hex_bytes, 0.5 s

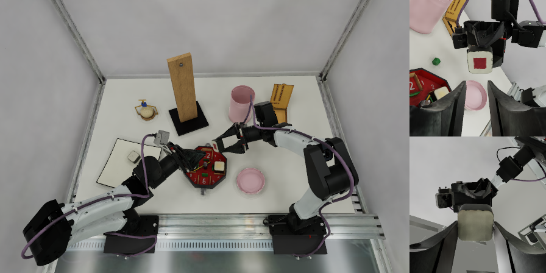R 37 766 403, -96 24 -12, 25 66 -71, 42. L -43 752 363, 73 0 68, 49 -69 -53, 27. Camera 970, -3 87 49, 100 3 0

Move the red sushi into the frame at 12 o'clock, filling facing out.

800800800800800800FFF7C67FA8C88028007DF606
